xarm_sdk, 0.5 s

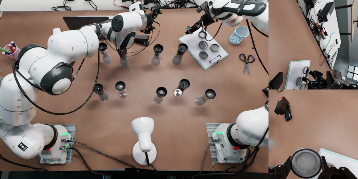R 681 -338 123, 3 58 -82, 75 -56 -37, 64. L 645 -107 274, 56 -60 -58, 45 -37 81, 89. Camera -44 18 1044, 32 2 -95, -1 -100 -2
right.set_servo_cartesian([680.6, -338.2, 123.4, -155.9, -26.6, 42.0])
right.set_gripper_position(608)
left.set_servo_cartesian([645.0, -107.4, 273.7, 125.3, 3.5, 45.5])
left.set_gripper_position(849)

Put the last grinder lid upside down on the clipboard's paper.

right.set_servo_cartesian([675.6, -378.4, 95.2, -174.3, -7.4, 42.9])
right.set_gripper_position(217)
left.set_servo_cartesian([638.1, -116.0, 281.4, 129.6, -0.4, 44.6])
left.set_gripper_position(850)
